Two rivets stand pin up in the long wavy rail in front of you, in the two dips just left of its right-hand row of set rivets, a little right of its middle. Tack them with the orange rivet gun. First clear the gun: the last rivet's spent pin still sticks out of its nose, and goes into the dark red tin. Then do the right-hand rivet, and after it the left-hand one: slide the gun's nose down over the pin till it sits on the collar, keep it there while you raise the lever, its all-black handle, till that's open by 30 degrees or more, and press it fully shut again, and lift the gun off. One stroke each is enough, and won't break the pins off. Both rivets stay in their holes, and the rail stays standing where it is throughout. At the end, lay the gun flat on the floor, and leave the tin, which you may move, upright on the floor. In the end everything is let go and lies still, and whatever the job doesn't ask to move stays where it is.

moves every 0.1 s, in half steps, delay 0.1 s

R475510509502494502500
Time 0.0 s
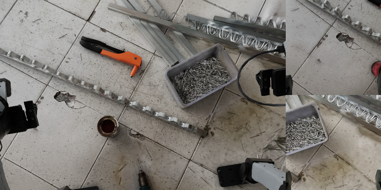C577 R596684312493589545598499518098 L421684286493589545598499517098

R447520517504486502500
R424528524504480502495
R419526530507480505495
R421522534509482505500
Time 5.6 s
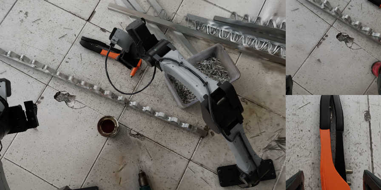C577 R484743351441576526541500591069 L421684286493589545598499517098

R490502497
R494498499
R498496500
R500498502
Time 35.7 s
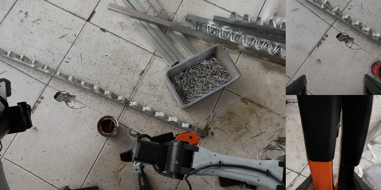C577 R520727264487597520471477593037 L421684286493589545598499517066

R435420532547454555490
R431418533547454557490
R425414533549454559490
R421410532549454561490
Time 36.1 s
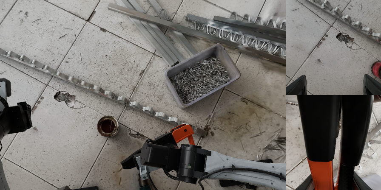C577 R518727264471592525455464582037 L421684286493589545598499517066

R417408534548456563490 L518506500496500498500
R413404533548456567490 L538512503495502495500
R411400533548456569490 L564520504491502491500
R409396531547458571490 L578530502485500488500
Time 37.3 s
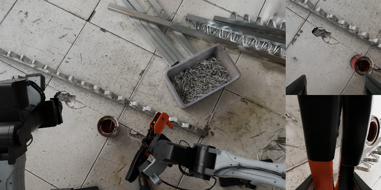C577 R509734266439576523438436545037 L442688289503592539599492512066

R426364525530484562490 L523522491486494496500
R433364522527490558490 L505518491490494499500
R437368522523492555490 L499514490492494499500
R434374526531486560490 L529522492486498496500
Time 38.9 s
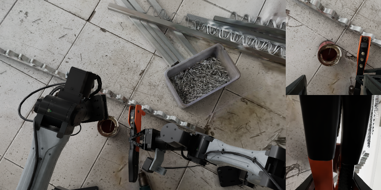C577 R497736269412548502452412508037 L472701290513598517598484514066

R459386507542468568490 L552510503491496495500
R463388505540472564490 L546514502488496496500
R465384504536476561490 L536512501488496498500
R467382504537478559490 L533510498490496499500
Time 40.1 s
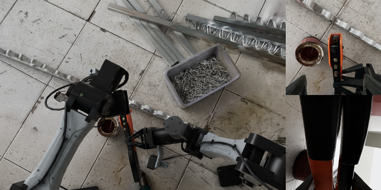C577 R494734269405530489471405490037 L485707292513599508598486516066

R483418508520498533490 L506500489492500501500
R487428508516500528490 L504498488494500499500
R487438508513500526490 L503498490494500499500
R489452509510502519490 L501500490494500499500
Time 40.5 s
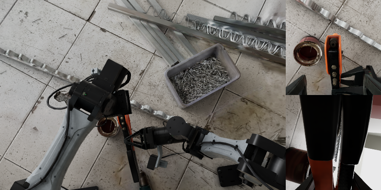C577 R492728269403522489480403485037 L486707292513599508598486517066

R491466507506502515490 L501500490494500501500
R493478505503502508490 L501500490
R496488503 L501500494
R498496504 L501500496
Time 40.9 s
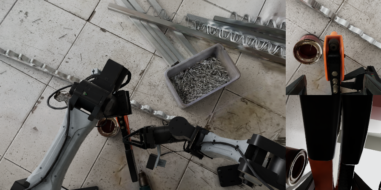C577 R491724269402516489486403482037 L486707291513599506598486517066

hold
hold
hold
hold
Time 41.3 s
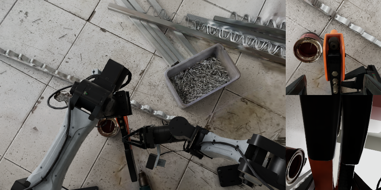C577 R491724270402516489486403482037 L486707291513599505598486517066

L502512498498500498500
L505524495
L507540491494498497500
L509548489494496497500
L511536493
L510530497501498496490
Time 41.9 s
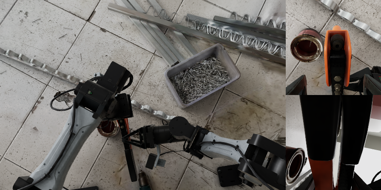C577 R491724270402516490486403482037 L487714288512599499598488519066

L510522501503498494490
L506520501503498494494
L506520501
L504514501
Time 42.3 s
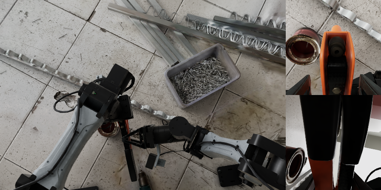C577 R491724270402516490486403482037 L488718288513599498597487520056

L504512501504500497493
L504512499504500497493
L504514499
L502508498
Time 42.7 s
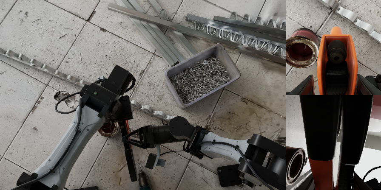C577 R491724270402516490486403482037 L488721288513599498597487520049

L502502500506500497500
hold
hold
L498496498
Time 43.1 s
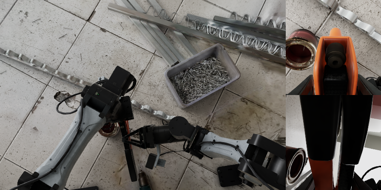C577 R491724270402516490485403482037 L489721288514599499597487520049

L498496498
L498496498
L500494500
hold
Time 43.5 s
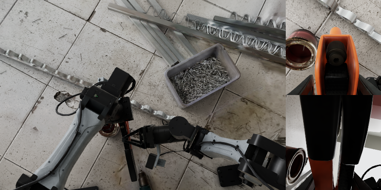C577 R491724270402516490485403482037 L489721288515599500597485519049

hold
hold
hold
L498502498498500502460
L498502498498500502460
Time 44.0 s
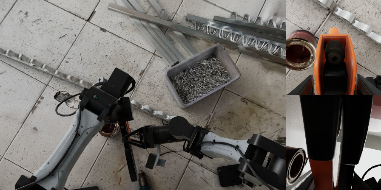C577 R491724270402516490485403482037 L489721288515599501597485519029

L498502498498500502471
L498502498498500502472
L498502498498500502472
hold
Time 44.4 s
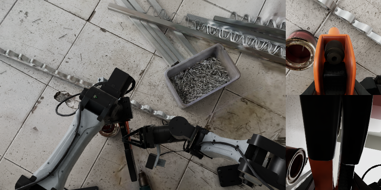C577 R491724270402516490486403482037 L489721288515599501597485519030

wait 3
R500500500500500500530
R500500500500500500530
R500500500500500500527
R506524497497500492500
R506524499497500492500
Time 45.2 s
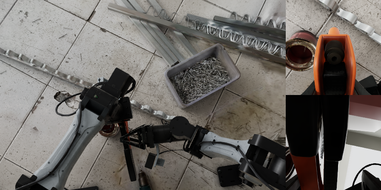C577 R490721270401513490489402481066 L488721288514599501597486519030

R506524499497500492500
R506524499497500492500
R506522499497500492500
R506522499497500494500 L502496498
R520518501497500494500 L502492498
R532516500495500493500 L504486502
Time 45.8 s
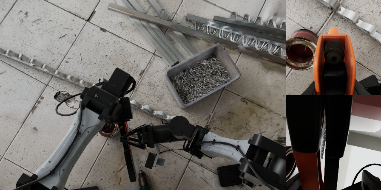C577 R491721271401513490489403480066 L488722287513599499597488520030

R553508499493502493500 L505480505
R563502494489502494500 L507476509505500495490
R560496492474508495500 L507474509507500495490
R551494493458514495500 L507476507505500495490
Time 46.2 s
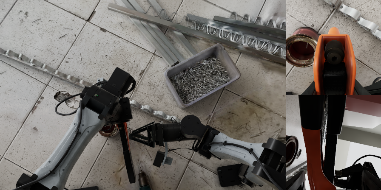C577 R500716272401510495491402480066 L488720287512599498597488520030

R539496491448520495500 L507478507505500495490
R533500496440526494500 L507478507505500495490
R529504498438530494496 L507482509505500495490
R524508499436530494500 L507486509505500495490
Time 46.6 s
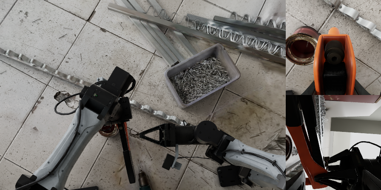C577 R506709272400504504496400499065 L488719287512599498597488520030

R523512497435530492494 L507488509505500495490
R522518501435532492500 L507490509505500495490
R524522501435532492495 L509490511504494497490
R524526501435534490500 L510492515502490496490
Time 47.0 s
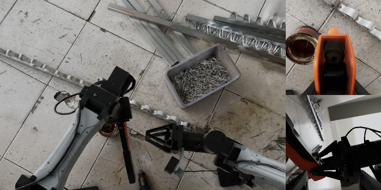C577 R509702270401501516503403523058 L488718287512599499597488520030

R524530503435534490500 L510496519500480500490
R524530505435534490500 L510500519498474502490
R521532509435536490500 L508502519496470503490
R521526509437536492500 L506502519497468506490
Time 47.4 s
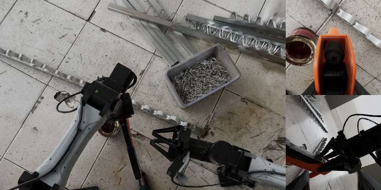C577 R513700269404506528509412546057 L489718290512599498595489530030

R519524509440536494495 L506502519497466506490
R521524509440536496495 L504502519497466508490
R521530509442538497500 L504502519497464508490
R521530507442538497500 L502502518497464510490
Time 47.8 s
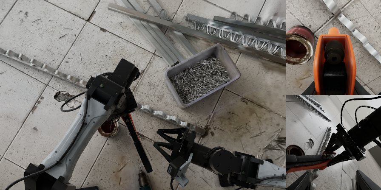C577 R516700269409513540518426565052 L491719293510599497589492544030

R521530507444538499500 L502502516497464510490
R523530507444538499500 L502502516497466510490
R523532507446538499500 L500502516497466510490
R524534505446538499500 L500502516495466509490
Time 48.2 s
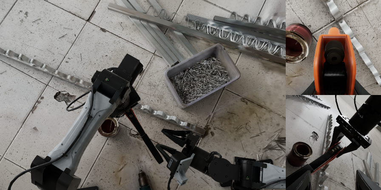C577 R519701268416522550531444577052 L492720296507600496581496558030

R524536503447538501500 L500504518495466509490
R524540501448538499500 L499508520495466507490
R522544501448536499500 L495512520497474508490
R522546501448536499500 L491514519499480506490
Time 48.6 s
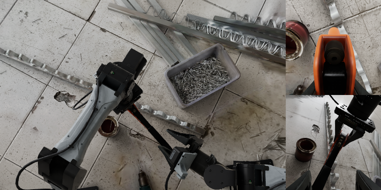C577 R521703268423532556545465582052 L493722299505600494572500570030

R522552501448536499500 L486512518499488504490
R520560499450536500500 L484508518501492504490
R518562498458532499494 L481504520504496502490
R515560496466526498494 L480502518
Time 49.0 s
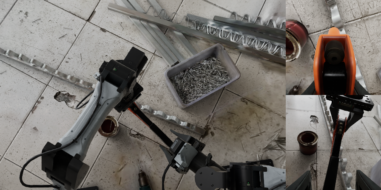C577 R523708269432543559559485580050 L493724300504600492569503572030

R510550497476520497500 L482500516
R508542497482514498500 L484500514
R506536497486510496500 L486500512
R508536497489510494500 L488500513
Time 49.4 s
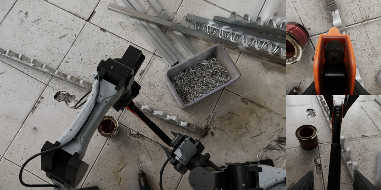C577 R524712269434547559565495576047 L491724301504600492568503573030

R508542497489508491500 L486500512
R508548497489508491500 L486502512
R508548497489508491500 L486502512
R509544495491506489500 L491502509
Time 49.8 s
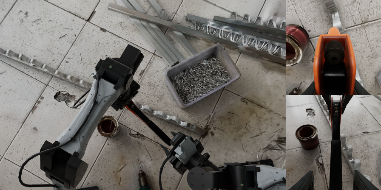C577 R523714269436549559567499574047 L490724302504600493568502573030

R509538495493504489500 L491502507
R509532495497502490500 L493502505
R508530497497502490500 L493502505
R508530497498502488500 L494502503
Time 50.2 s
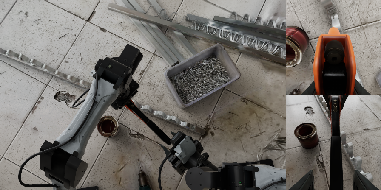C577 R523715269436550559568501573047 L490724302504600494568502573030

R508530497497502490500 L496502501
R508526497499502490500
R508518497499500492500
R504508497
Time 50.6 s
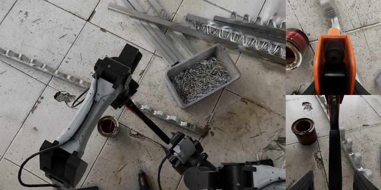C577 R524718268439553558569499573047 L490725303503600494568502573030

hold
L498496498
L500496498
R500496502 L500496498
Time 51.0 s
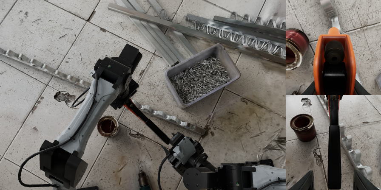C577 R525719268439554558568498573047 L490725303503600494568502573030

R498496502 L500496500
L500496500
L500496500
R498496502 L500496500
R498496502 L500496500
R498496502 L500496500
R498496502 L500496500
R498496500 L500496500
R498496500 L500496500
L500496500
L500496500
L500496500
L500498502
L498498502
L497502506
L495504507
L497508510
L497510510
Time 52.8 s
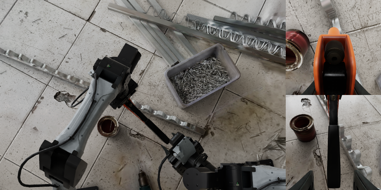C577 R525719268439554558569498573047 L489725303503600494568502573030

L499512510
L499514510
L501514506
L501512504
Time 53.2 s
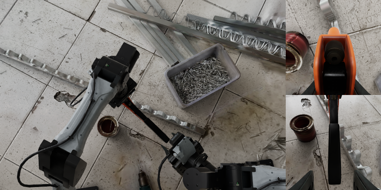C577 R525719268439554558569498573047 L488725304504600495568501573030

L501514504
L502514502
L502512502
L502514502
L500512502
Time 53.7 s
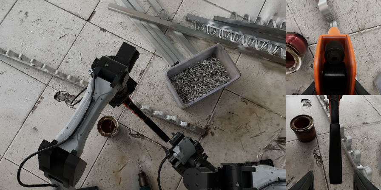C577 R525719268439554558569498573047 L488725304504600496568500573029

L500512500
L498514500
L498516500
L496516501
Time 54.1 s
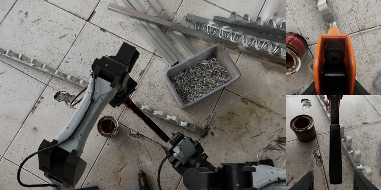C577 R525718268439554558569498573047 L488726304504600495569501573029

L498514504
L498510504
L500508502
L500508500
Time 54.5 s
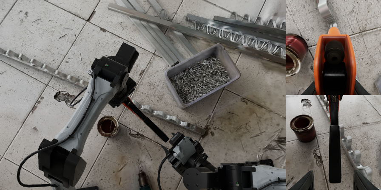C577 R525718268439554558569498573047 L488726305504600495568501573029

L498508500
L498508500
L500508500
L500506500
L500504500
hold
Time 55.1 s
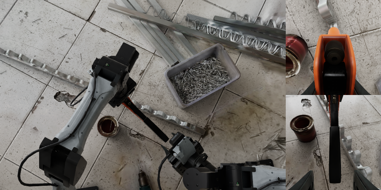C577 R525718268439554558569498573047 L488728305503600494568502573029

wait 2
L500500500
L500504500
L500506500
L500506500
L500506500
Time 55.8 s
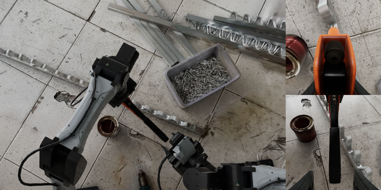C577 R525718268439554558569498573047 L488728305503600494568502573029

L500506500
L500506500
L500506500
L500506502
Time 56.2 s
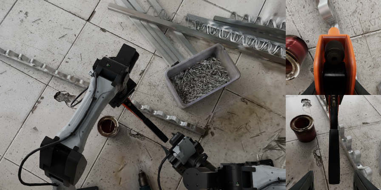C577 R525718268439554558569498573047 L488730304503600494568502573029

L500508502
L500512502
L502514502
L502510502
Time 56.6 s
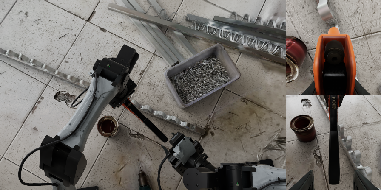C577 R525718268439554558569498573047 L488732304503600494568503573029

L502510502
L502512502
L500510500
L500510500
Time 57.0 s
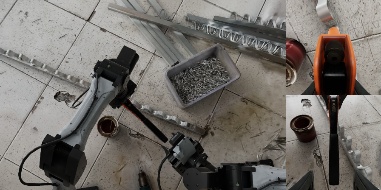C577 R525718268439554558569498573047 L488734304503600494568503573029

L502512502
L502508502
L502506502
L502506502
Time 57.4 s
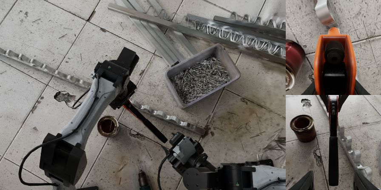C577 R525718268439554558569498573047 L488736304503600494568502573029

L500508500
L500508500
L500504500
L502502502
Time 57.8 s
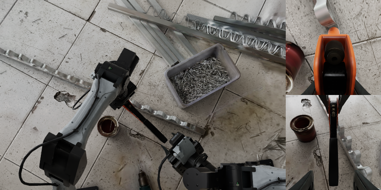C577 R525718268439554558569498573047 L488737304503600494568502573029

L502502502
L500504500
L500504500
L500506500
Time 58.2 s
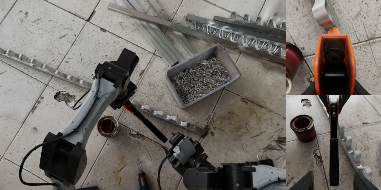C577 R525718268439554558569498573047 L488738305503600494568502573029

L500504500
L500506500
L500500500
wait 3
R491516509
R484534518
R472558527
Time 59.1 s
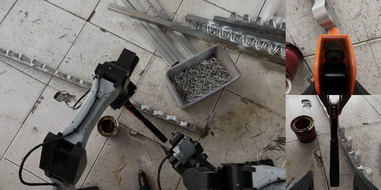C577 R523718269439553559569499572047 L488738305503600494568502573029

R470576528498498498500
R471570522
R470552514499494504500
R472540513499494506500
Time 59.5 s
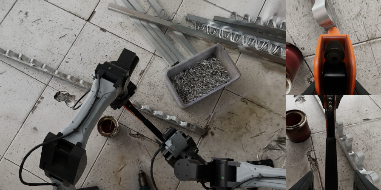C577 R520729274441554560570498571047 L488738305503600494568502573029

R476538511499494504500
R483536510
R489530505
R492530503
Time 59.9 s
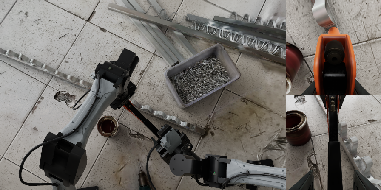C577 R516732276440553560570499571047 L488738305504600494568502573029

R496530503
R498536504
R499538504
R499536504
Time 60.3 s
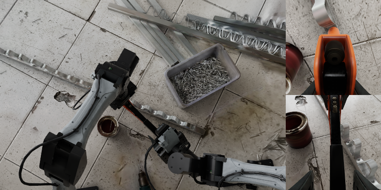C577 R515734276439552560570500572047 L488738305504600494568502573029

R502530502
R504526499
R506522497
R508524497499496494500
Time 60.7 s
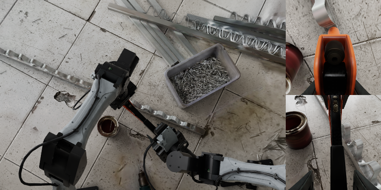C577 R514735277438551560570500572047 L488738305504600494568502573029

R510526497497496494500
R510528497497498494500
R508524497497498494500
R504514499
